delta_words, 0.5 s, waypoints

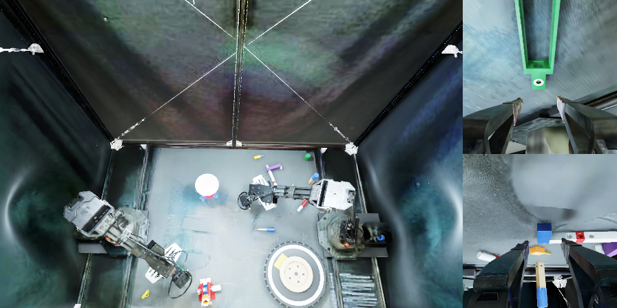R 216 1204 389, 46 86 21, -34 -4 94, 36. L -262 1176 111, -29 92 24, -64 0 -77, 41. Camera 1238, 2 90 44, 100 -2 0

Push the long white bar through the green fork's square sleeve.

R right 6 down 19 away 3 tipaway 0 open 1 L right 0 tipaway 0 open 1
